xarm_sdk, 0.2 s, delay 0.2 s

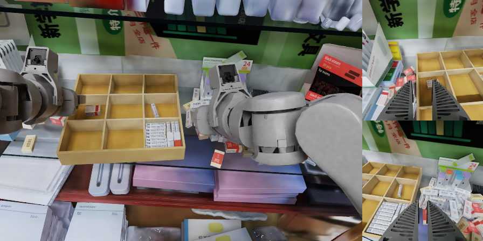R 689 -144 106, 74 10 -67, 14 -99 1, 19. L 764 180 93, 73 -2 -68, -6 -100 -4, 49. Camera 241 -21 568, 67 -11 -74, -11 -99 6
right.set_servo_cartesian([689.3, -144.3, 106.3, 179.4, -47.9, 8.4])
right.set_gripper_position(138)
left.set_servo_cartesian([764.2, 180.4, 92.8, -176.6, -47.2, -6.0])
left.set_gripper_position(347)

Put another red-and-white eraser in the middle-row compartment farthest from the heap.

right.set_servo_cartesian([613.9, -243.2, 95.8, 179.3, -47.0, 5.2])
right.set_gripper_position(143)
left.set_servo_cartesian([749.7, 233.3, 88.6, -171.2, -46.7, -4.5])
left.set_gripper_position(359)
